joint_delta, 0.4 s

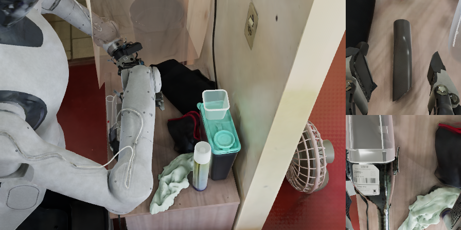R joints -17 -72 8 -101 -26 -10 72, 325 94 201, 2 41 -91, 100 1 3, 120. L joints 76 -32 -41 -60 77 -36 54, 326 333 64, 46 -82 -35, -87 -49 0, 62. Camera 286 -775 1257, 10 61 -79, 99 -15 0

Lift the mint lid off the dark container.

R552565505491543449480501 L473516483442471459446555
